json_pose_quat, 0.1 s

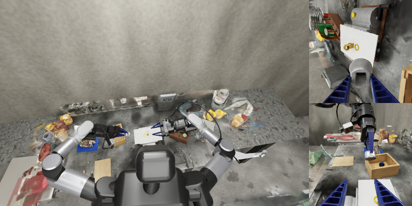R 380 -18 231, -12 98 -13, 99 12 0, 47. L 393 183 179, 9 -78 -62, -17 60 -78, 34. Camera -106 -21 1155, 62 -2 -78, -5 -100 -1
{"right": {"position": [0.380, -0.018, 0.231], "rotation": [0.494, -0.499, -0.563, -0.437], "gripper": 0.047}, "left": {"position": [0.393, 0.183, 0.179], "rotation": [0.001, -0.096, 0.895, -0.436], "gripper": 0.034}}

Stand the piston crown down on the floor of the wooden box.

{"right": {"position": [0.389, -0.016, 0.212], "rotation": [0.476, -0.511, -0.579, -0.422], "gripper": 0.043}, "left": {"position": [0.400, 0.200, 0.167], "rotation": [0.001, -0.105, 0.926, -0.363], "gripper": 0.000}}
